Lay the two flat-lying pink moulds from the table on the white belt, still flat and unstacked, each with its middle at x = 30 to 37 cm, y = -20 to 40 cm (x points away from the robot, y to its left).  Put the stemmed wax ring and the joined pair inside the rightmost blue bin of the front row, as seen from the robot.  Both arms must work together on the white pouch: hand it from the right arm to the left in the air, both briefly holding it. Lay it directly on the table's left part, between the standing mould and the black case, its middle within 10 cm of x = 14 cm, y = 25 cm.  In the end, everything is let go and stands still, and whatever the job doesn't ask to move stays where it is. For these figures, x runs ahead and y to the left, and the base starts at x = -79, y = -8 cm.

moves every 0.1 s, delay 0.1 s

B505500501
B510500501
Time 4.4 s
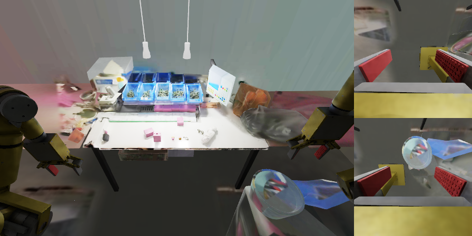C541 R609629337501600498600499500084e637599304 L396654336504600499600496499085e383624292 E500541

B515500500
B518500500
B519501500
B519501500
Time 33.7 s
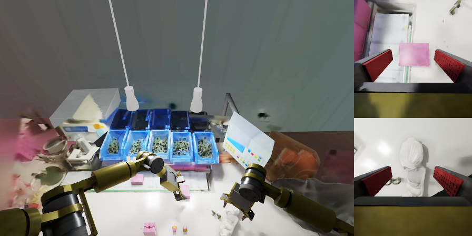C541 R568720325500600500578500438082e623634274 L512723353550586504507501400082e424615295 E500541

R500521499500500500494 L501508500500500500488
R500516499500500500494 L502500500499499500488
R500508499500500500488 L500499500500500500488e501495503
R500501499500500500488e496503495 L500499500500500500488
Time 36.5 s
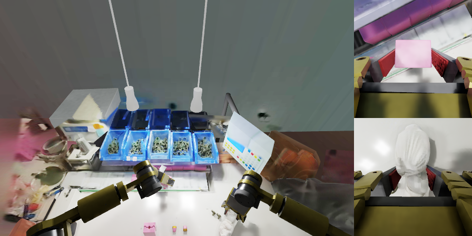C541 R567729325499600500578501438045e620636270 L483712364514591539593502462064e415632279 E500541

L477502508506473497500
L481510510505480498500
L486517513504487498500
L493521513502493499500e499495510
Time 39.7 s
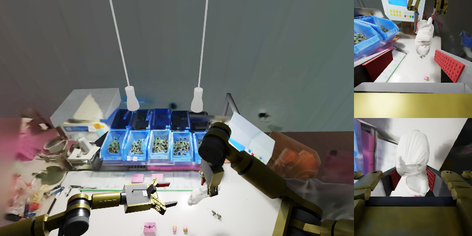C541 R531679335500600500530500405045e584622291 L501679330588539528533493406082e361630263 E500541

R482498505500503500500 L512507505508505495500
R491498502e499498511 L508501503503503496500
R497501501e506499508 L502501502
R503501502 L500499502
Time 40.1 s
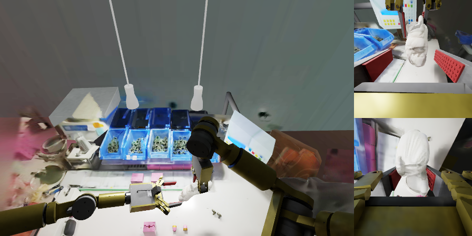C541 R520677337499600499526500403045e575618295 L502679333592531524525501403082e358626276 E500541

Le497497504
Le496494507
hold
hold
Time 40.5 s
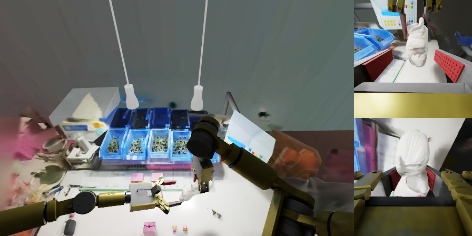C541 R520677337500600499526499403045e576617296 L502679333592531524526500403082e358626275 E500541

hold
hold
hold
hold
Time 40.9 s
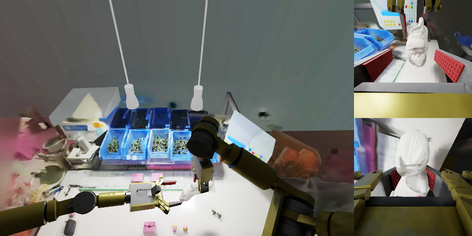C541 R520677337500600499526499403045e576617296 L502679333592531524525500403082e358626275 E500541

hold
hold
L511504505
L522508510
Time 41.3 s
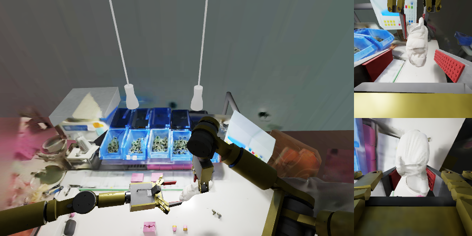C541 R520677337500600499526499403045e576617296 L502679333592531524526500403082e360627275 E500541

L530510511e536522493
L535511511e544526487
L529508508500499499494
L521505505500499499494
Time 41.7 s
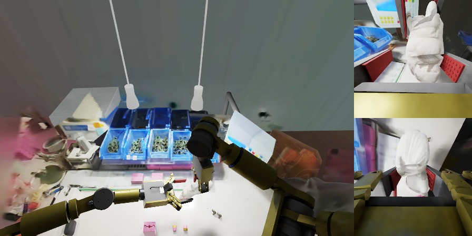C541 R520677337500600499526499403045e576617296 L515683338592531524525500403082e373634274 E500541

L511503502500500500488
L503501501500500500488e507506493
L500501500500500500488e505506491
L501500500499500499488
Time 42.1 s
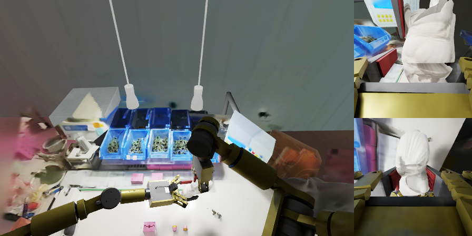C541 R520677338500600500526500403045e576617296 L518685339592531525526500403065e379636273 E500541

L500500500500500500488
L500499500500500500488
L500502499500500500488
L500501501500500500488
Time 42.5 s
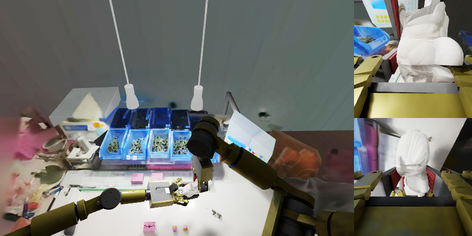C541 R520677338499600500525501403045e576617296 L519685338592531524525500403046e379636273 E500541

L500500500500500500488
L500500501500499500488
L500501500499500500494
L499501501499500500494
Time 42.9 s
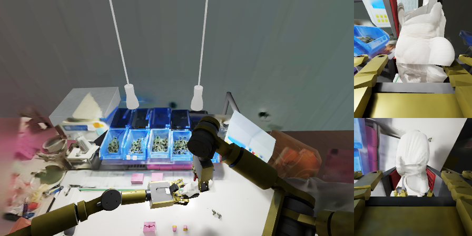C541 R520677339499600501525501403045e576617296 L519685338592531524525500403038e379636273 E500541

L499500501500500500494
L500500500500500500504
hold
hold
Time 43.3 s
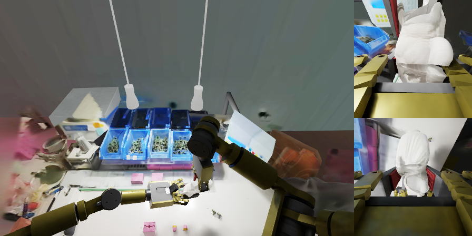C541 R520677339499600501525501403045e576617296 L519685338592531524525500403038e379636273 E500541

hold
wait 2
R499500499500500500533
R500500499500500500533
R500500499500500500525 Le507508488
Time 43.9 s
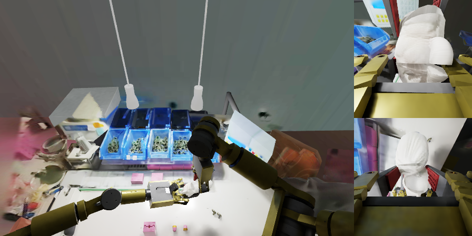C541 R521677338500600500525500403060e576617296 L519685339592531525526500403038e379636273 E500541

R500499500500500500508e509495508 Le509509485
R501494500e511493511 L489506500499500502500
R506488502 L477513500498500506500
R506482501 L462522499497500511500
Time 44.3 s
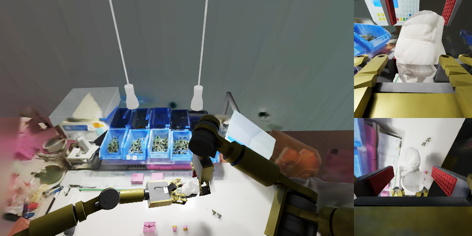C541 R520675338499600500526500404076e578615298 L515686339591533524526499403038e378637270 E500541

R507478500 L450528498497501514500e482503481
R514483496501496500500 L444532499497500516500e485504478
R522489492501491500500e526502506 L443532500496499516500
R527503487500487500500e534508501 L441533500497500517500
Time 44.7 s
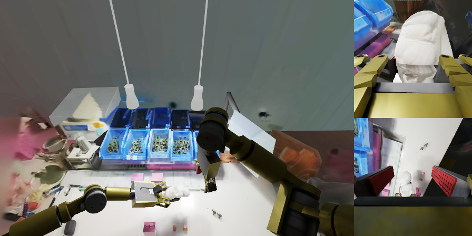C541 R525667336499600500531501405076e582615300 L495698338582553521525499403038e369636267 E500541

R531514486500485500500 L439533500497499517500
R527523486500485500500 L438529498496499518500
R524528488500484500500 L437527497495500520500
R517533491500484500500 L436522496494500524500e496497503
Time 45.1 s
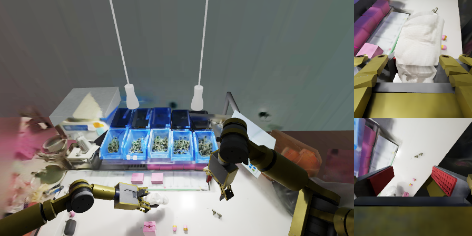C541 R537673330499600500553501415076e595620298 L470710336566573517525499403038e360631267 E500541

R512536495500484499500e511520480 L435518494494499528500e505500507
R509537496500484499500e503521478 L436513494494499529500
R504538495499486500500 L435511493493499529500
R504538496499486500500 L438509494494499528500
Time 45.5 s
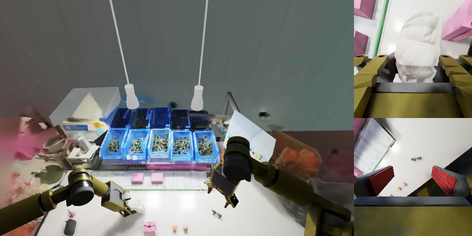C541 R541688328499600500573501432076e602627291 L442718331530595507525499403038e361629273 E500541

R506538497500485500500e504515482 L442509493495500527500e526509507
R506537497500486500500e499517478 L446508493495499525500e531514502
R504535496500488500500 L451508491494498523500
R504528497500489500500 L456506492495498521500
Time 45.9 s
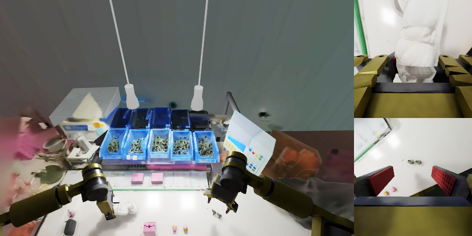C541 R543705327499600500587501450076e604631284 L418722327492600498524500403038e369629279 E500541

R504524498500491499500e496510486 L462504493496498518500e526511498
R503518499500494499500e490512484 L470503494496499514500e525514492
R499513496499496501500 L478503492496498511500
R500506498 L487501494498498506532
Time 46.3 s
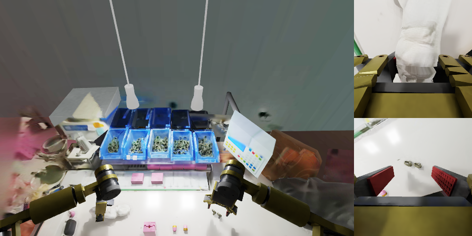C541 R545714327499600500592501462076e603635280 L403724326468594492524500403038e377631281 E500541

R501502500e491506491 L495499497500498502532
Re490506492 L497499497500498501524e509510489
R497501498 L497499496500498501506e509510489
L498500494
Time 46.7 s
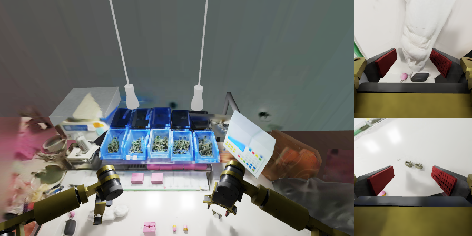C541 R545715327499600500593501463076e602636277 L401724326465593492524501403069e379632280 E500541

L497499496
L498500498
L498500498
hold
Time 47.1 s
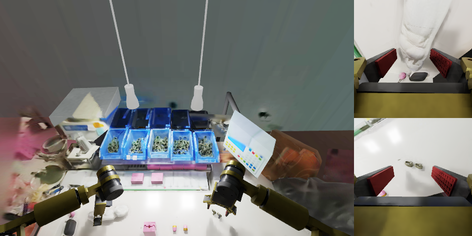C541 R544715327499600500593501463076e602636277 L401724325464593491526501403069e380633279 E500541

hold
hold
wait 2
R500509498500499500500 L499491500
R499517496500497500500 L498481499
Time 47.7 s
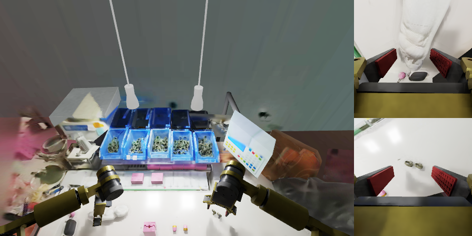C541 R545715327499600500593501463076e602636277 L401723325464593491526501403069e380633279 E500541

R500520497 L498469500
R501522498e491507488 L497460500e499500500
R501519499500500499494e489507488 L496459500e500500500
R498515498500501500494 L498461500
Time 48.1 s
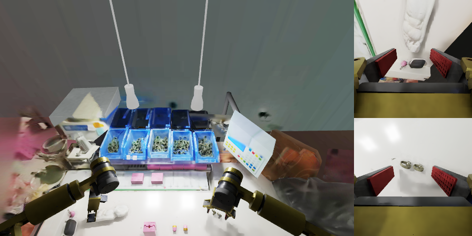C541 R545724325500600500594500465076e600638274 L399709324464593491526501403069e378633279 E500541

R499508499500500500488 L498471500
R501503499500500500488 L499480501
R500501501500500500488 L499490501
R500500500500500500488
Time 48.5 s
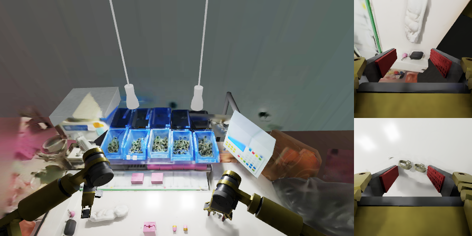C541 R545727325500600500594500465058e599639272 L398697324464593491526500403069e378632280 E500541

R501500500500500500488
R500501500500500500488
R500501501500500500488
R500500500500500500494
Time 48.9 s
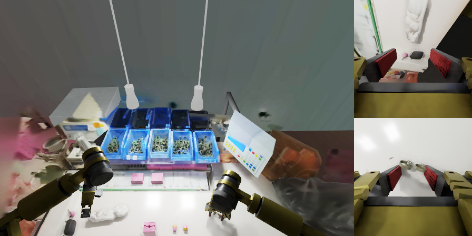C541 R545727325500600500594500465049e599638272 L398697324464593491526501403069e378632280 E500541

R500488500500500500494
R500476500500500500494
R497461509501503501504
R496450517501507501500
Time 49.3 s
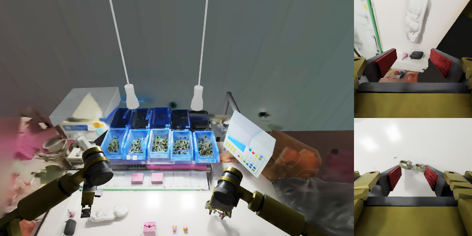C541 R545719326500600500593501464049e599638274 L398697324464593491526501403069e378632280 E500541

R493451530503515503500
R489455542505523505500
R488457545504524506500
R488457546504524506500
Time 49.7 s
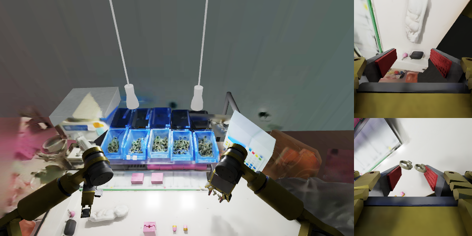C541 R542699340495600505580507441049e594633281 L398697324464593491526501403069e378632280 E500541

R489458546504524506500e490478529
R488458547503523507500e495474531
R492463552503524507500
R493468555503525508500
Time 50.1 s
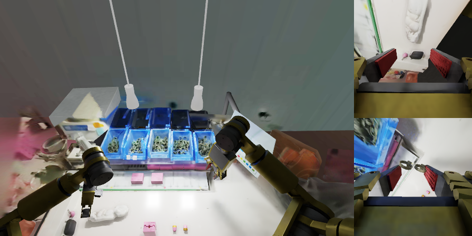C541 R538681360489599513551517416049e588623293 L398697324464593491526501403069e378632280 E500541

R495478558502524509500e499468528
R497487561501524509500e504464530
R502498556501523508500
R501506549501521508500
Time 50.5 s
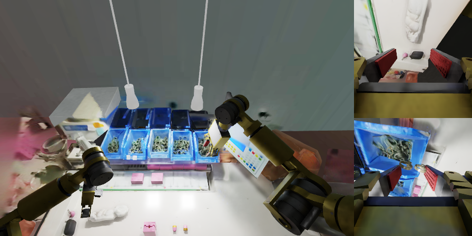C541 R535673386482596521513524404049e586610304 L398697324464593491526501403069e378632280 E500541

R501518534500511504500e500476515
R500526521e502477515
R502526512
R503523507
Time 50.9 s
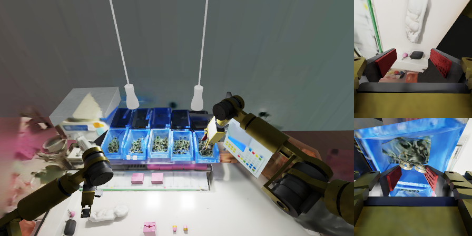C541 R535681399480595524498524403049e585601309 L398697324464593491526501403069e378632280 E500541

R500513503499501500514
R500503500499501500509
R499500500500500500507e506499502
Re507500502
